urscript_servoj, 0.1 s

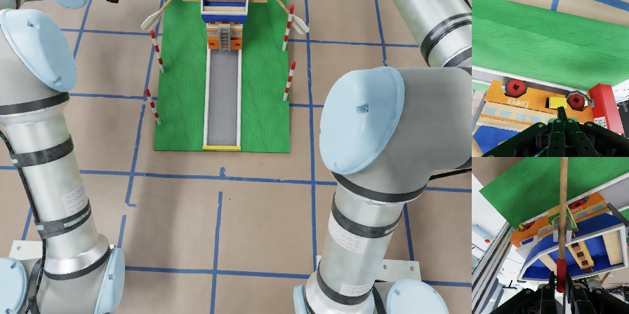R joints 96 -60 73 -132 -61 -234, 768 -40 291, 37 51 -78, -89 44 -13, 17. L joints -80 -133 -72 -58 36 262, 812 161 163, 20 -78 -59, 97 25 0, 0. Camera -4 -44 900, 39 1 -92, 5 -100 1
servoj([1.6672, -1.0483, 1.2808, -2.3004, -1.0687, -4.0790]) # right
rq_move(205) # right
servoj([-1.4013, -2.3285, -1.2566, -1.0110, 0.6218, 4.5671]) # left
rq_move(255) # left

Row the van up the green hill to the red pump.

rq_move(203) # right
servoj([-1.3956, -2.3190, -1.2590, -1.0214, 0.6213, 4.5749]) # left
rq_move(254) # left
